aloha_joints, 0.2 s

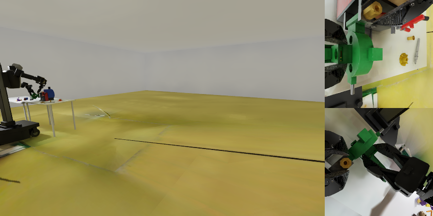R joints -69 -32 83 -86 -13 6 77, 393 -10 187, -35 39 -85, 75 66 0, 31. L joints -24 51 -53 -118 14 32 -47, 318 26 125, -5 -71 -71, -100 6 0, 38. Camera -1644 -3842 562, 90 38 -21, 39 -92 0
[-0.426, 0.884, -0.921, -2.058, 0.245, 0.567, -0.819, 0.41, -1.210, -0.554, 1.450, -1.500, -0.225, 0.106, 1.339, 0.33]

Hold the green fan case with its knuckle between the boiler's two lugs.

[-0.426, 0.884, -0.921, -2.058, 0.245, 0.567, -0.819, 0.00, -1.222, -0.562, 1.443, -1.503, -0.233, 0.104, 1.356, 0.35]
